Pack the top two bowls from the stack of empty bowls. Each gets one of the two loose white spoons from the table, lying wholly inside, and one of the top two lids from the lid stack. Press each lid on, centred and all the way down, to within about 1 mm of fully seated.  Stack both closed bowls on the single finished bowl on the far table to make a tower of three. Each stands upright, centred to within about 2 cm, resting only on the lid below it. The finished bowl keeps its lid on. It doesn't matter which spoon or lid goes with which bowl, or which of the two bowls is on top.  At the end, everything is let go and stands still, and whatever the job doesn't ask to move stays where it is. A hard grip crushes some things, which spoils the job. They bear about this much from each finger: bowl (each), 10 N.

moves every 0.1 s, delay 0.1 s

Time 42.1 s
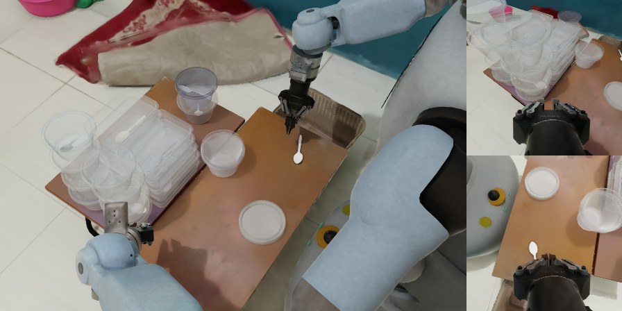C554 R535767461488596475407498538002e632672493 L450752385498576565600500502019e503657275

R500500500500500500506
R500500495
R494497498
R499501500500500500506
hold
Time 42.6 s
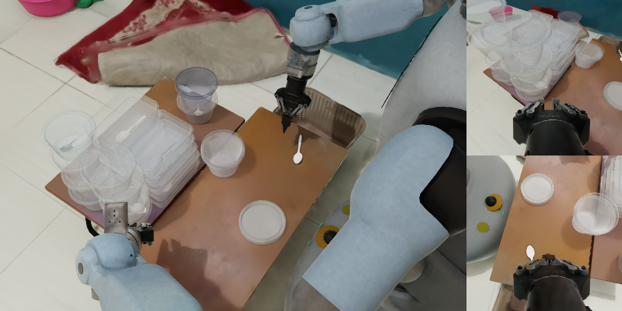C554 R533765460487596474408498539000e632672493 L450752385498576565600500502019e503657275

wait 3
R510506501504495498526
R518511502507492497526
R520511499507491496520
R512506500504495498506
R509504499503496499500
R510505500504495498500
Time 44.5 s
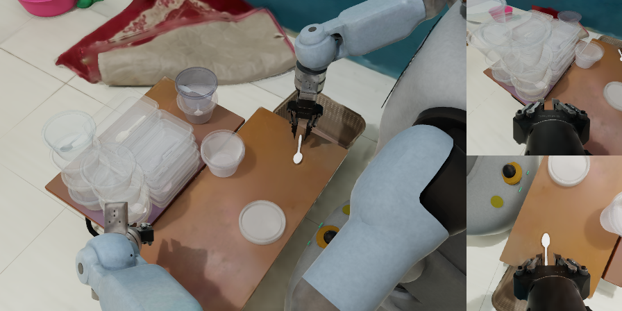C554 R545773462498599490402500519025e630671494 L450752385498576565600500502019e503657275

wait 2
R502511500
R504522500
R505529499
R504528499501500499500
R502518500
R501511499
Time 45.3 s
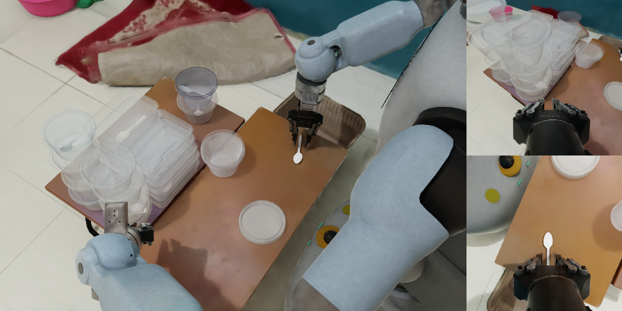C554 R547783462499600491402500518025e630674492 L450752385498576565600500502019e503657275

R499510500
R499507499500500500495
R500504499500500500495
R499501500500500500492
R499501500500501501492
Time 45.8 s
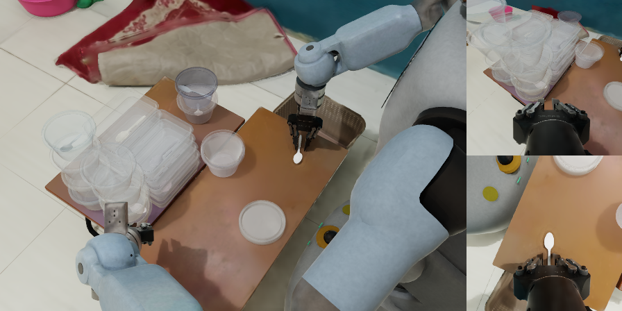C554 R547786462499600491402501518021e629676491 L450752385498576565600500502019e503657275

R499501500500501501492
R500501500500500500492
R500501500500500500494
R500501500500500500495
R499500500500500500495
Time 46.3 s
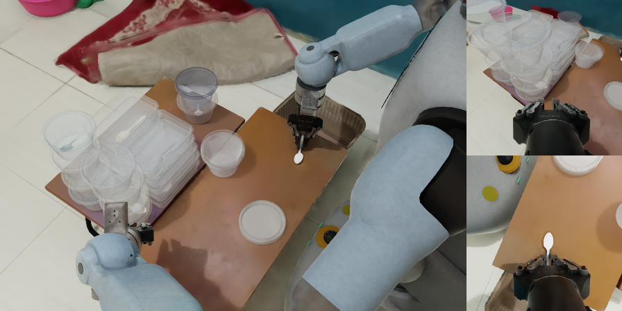C554 R547786462498600491402500518009e630676491 L450752385498576565600500502019e503657275

R499500500500500500495
R500500500500500500495
R500500500500500500495
R500500500500500500495
R500496500500500500506
R500491500
R499481500
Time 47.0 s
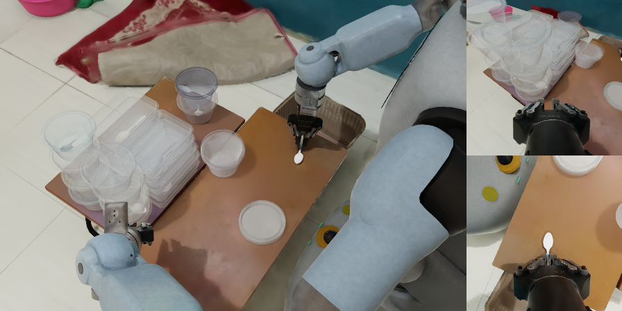C554 R547786462498600491402500518008e629676491 L450752385498576565600500502019e503657275

R498474501
R497481501
R498492500
hold
hold
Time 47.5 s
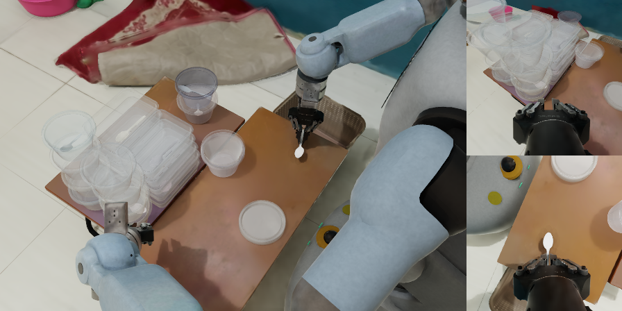C554 R546779461498600491402500518008e631673492 L450752385498576565600500502019e503657275

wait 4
R488492499496506502500
R477484496492512505500
R470481498491514507500
R473482496491514506500
R471479495491515505500
R469477492491515506500
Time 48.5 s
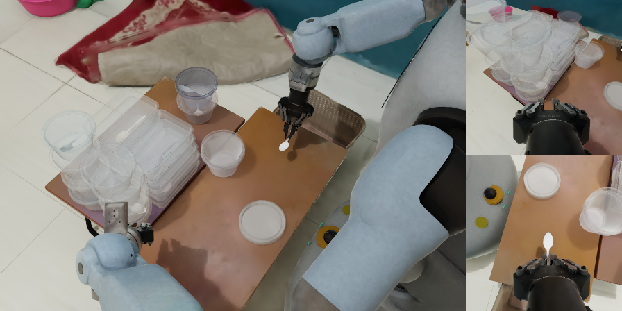C554 R535770458487597478408496539008e632674492 L450752385498576565600500502019e503657275

R467475489491514506500
R469474487491513506500
R469476487492512506500e498516488
R472480488493511505500e496518487
R472483486493509504500
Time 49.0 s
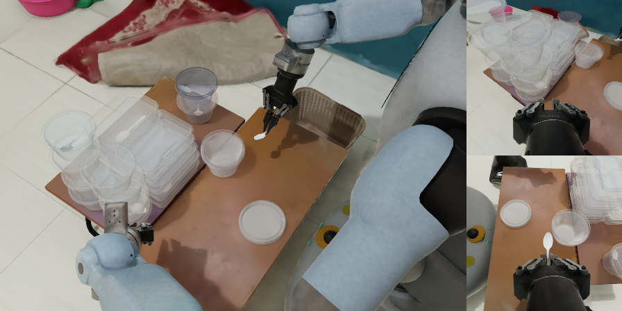C554 R519757454471590469421496561008e631679488 L450752385498576565600500502019e503657275

R470485489493509504500
R468489490494509504500
R468493492495509503500
R468497491495508503500
R466498494495507503500
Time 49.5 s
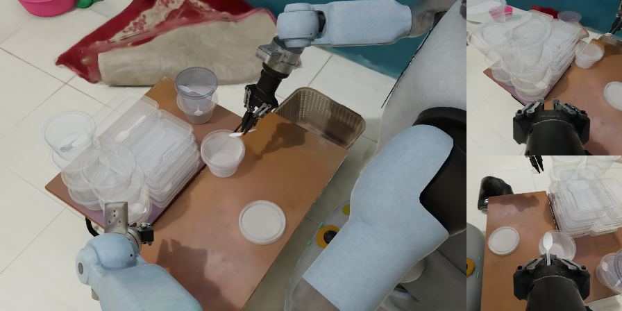C554 R503751448460585464431498573008e625686483 L450752385498576565600500502019e503657275

R466502495495507503500
R465505497496507503500
R480519498497504501500
R494529501
R502537503
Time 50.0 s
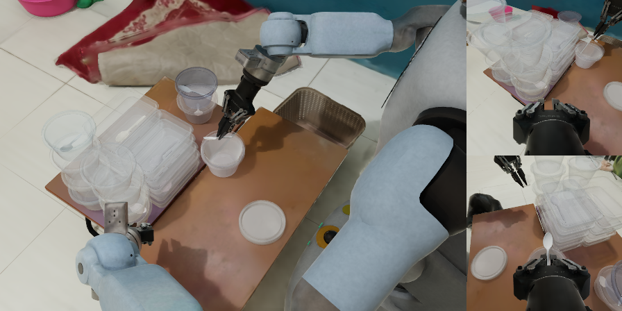C554 R489754445453580463438500579008e617693476 L450752385498576565600500502019e503657275

R504539500e502511485
R504537500e501511485
R504533500
R503524502
R503517501
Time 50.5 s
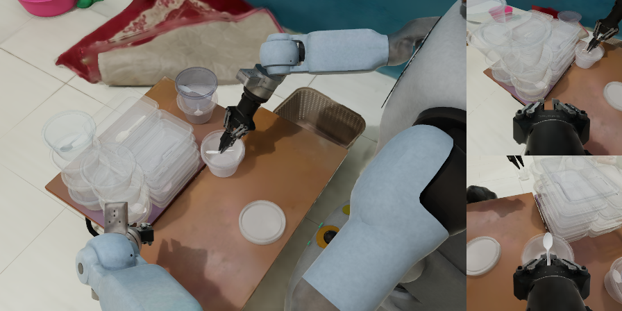C554 R490770446453580463438501579008e617697471 L450752385498576565600500502019e503657275

R501510499
R501505498
R500503498500500500514
R500502498500500500511
R500502498500500500507
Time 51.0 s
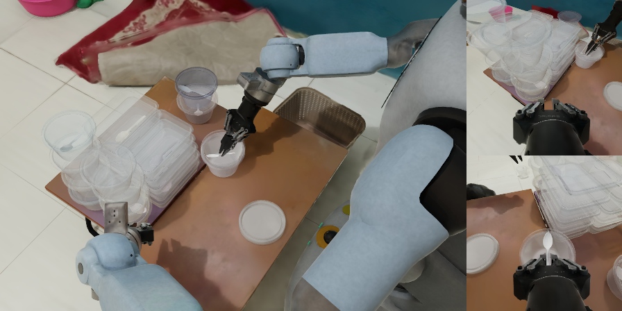C554 R491773447453580463439501579010e617697470 L450752385498576565600500502019e503657275

R501502498
R501502499
hold
R501492501
R502484502
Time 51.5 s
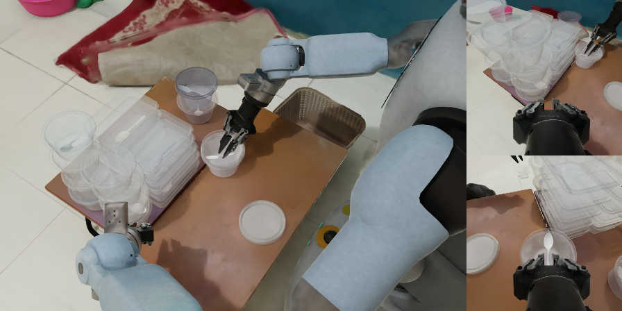C554 R491773446453580463439501579018e617697470 L450752385498576565600500502019e503657275

R505467504
R506454507
R502465506
R498485502
R501498499
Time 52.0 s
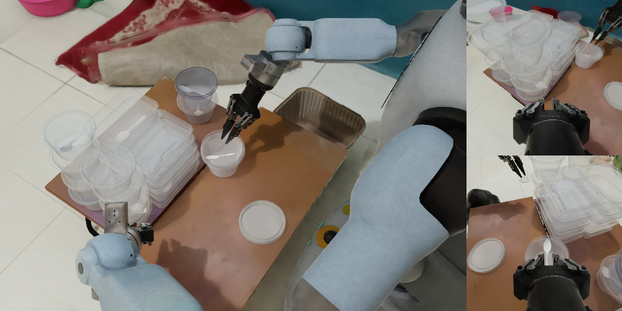C554 R493760448453580463439501579018e620694474 L450752385498576565600500502019e503657275

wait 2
R505496488500496500500
R509493476501493500500
R510493469501490501500
R511494468501489501500
R510498470502489501500
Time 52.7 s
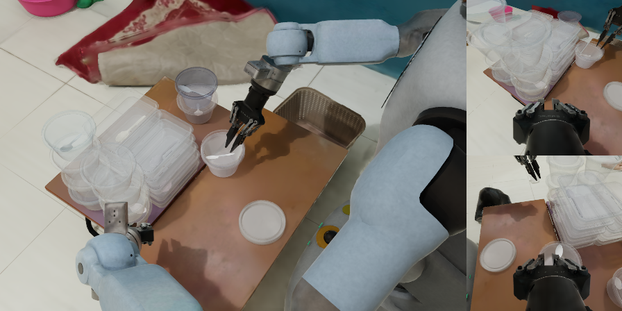C554 R497758439457580459431500572018e620694475 L450752385498576565600500502019e503657275

R509500469502488502500
R509506469501487501500
R508509469501487501500
R506514472501487501500
R507517474501486501500
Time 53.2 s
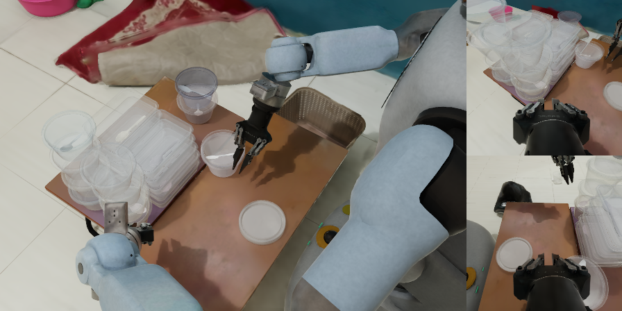C554 R502760423465581452417497556018e618694475 L450752385498576565600500502019e503657275

R504511486501492500500e492505494
R503510489501492500500e492505494
R503512486501491501500
R504514485501491500500
R502508492501495500500
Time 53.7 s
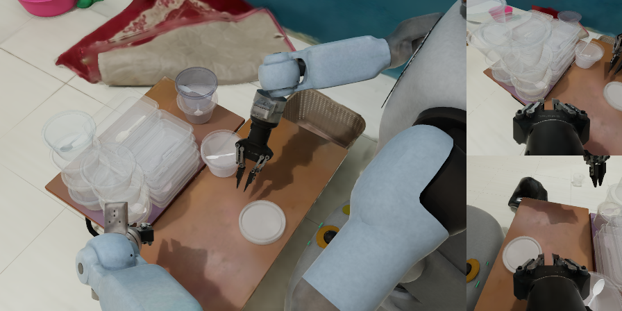C554 R504767414473581448408495540018e614695473 L450752385498576565600500502019e503657275

R500506495501495501500
R500506494501494501500
R501507493501495500500
R500506495501496500500
R501505496500496500500
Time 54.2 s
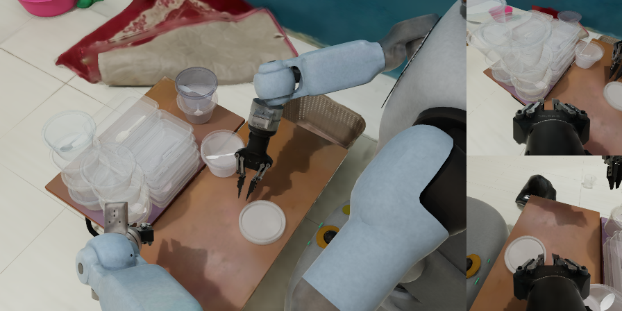C554 R505770410478582447405494531018e610696472 L450752385498576565600500502019e503657275

R500504496500496500500
R500505496501496500500
R500504496501496501500
R500502498
hold
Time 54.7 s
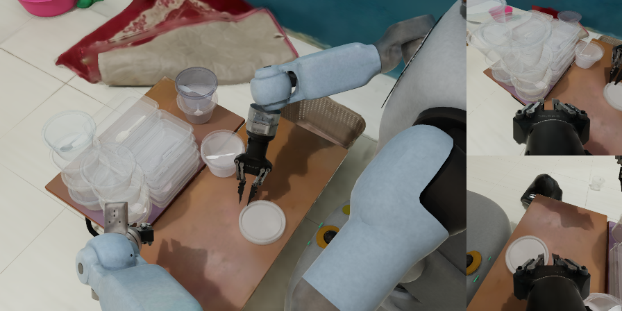C554 R506772408481582446403494525018e608696471 L450752385498576565600500502019e503658275

hold
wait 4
R499507496
R497515492
R499519491
R501518494
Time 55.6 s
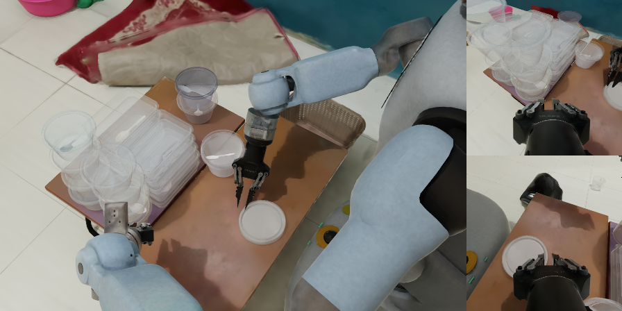C554 R505776406481582446403493524018e607697470 L450752385498576565600500502019e503658275

R501515497
R501512498
R502510499
R502508500
R501504500499501499495
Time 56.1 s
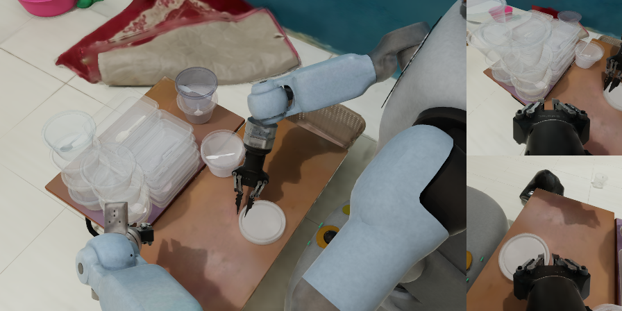C554 R505782405481582446403493524018e606698468 L450752385498576565600500502019e503658275

R501502499500501499495
R501502500500501500493
R502502500500500500494
R502502500500500500495
R501501501500500499495
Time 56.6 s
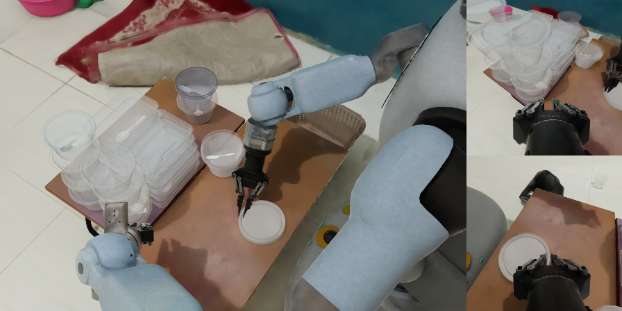C554 R505782405481582446403493525009e606698467 L450752385498576565600500502019e503658275

R501501501500500499495
R501501501500500500495
R501501501500500500495
R501501501500500500506
R501496501
R501491501
